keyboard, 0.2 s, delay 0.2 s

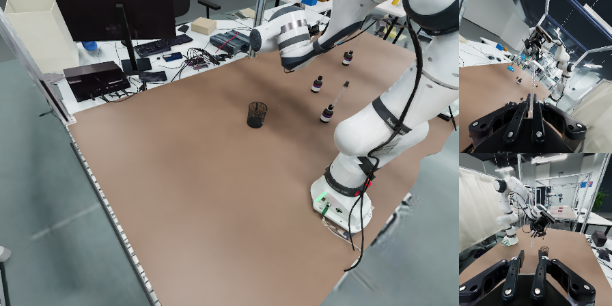R 478 284 1156, -46 35 -82, -87 0 49, 36. L 376 362 972, 77 12 62, 55 -61 -56, 9. Camera 755, 6 76 65, 100 -8 0

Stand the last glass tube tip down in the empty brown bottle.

R> a2 f1 s4 L> d1 r1 w3 x9
